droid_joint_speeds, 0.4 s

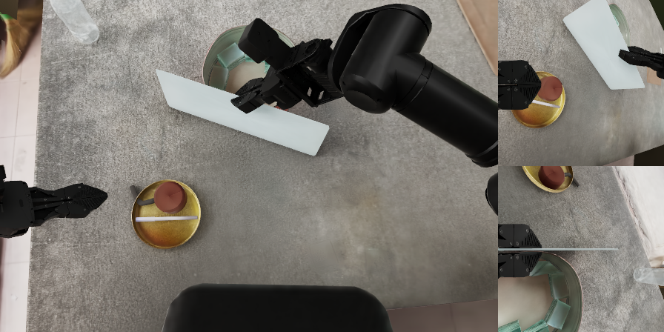R joints -64 -34 64 -101 -63 63 17, 478 43 135, 12 59 -79, 93 -34 -11, 5. L joints -2 119 -58 -117 55 -33 -30, 270 309 149, 25 -70 -67, -94 -34 0, 0. Camera 143 1 854, 26 3 -96, 1 -100 -3

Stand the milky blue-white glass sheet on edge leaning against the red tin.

[0.01, 0.00, 0.00, 0.01, 0.00, -0.01, 0.00, 0.78, 0.00, 0.00, 0.00, 0.00, 0.00, 0.00, 0.00, 1.00]
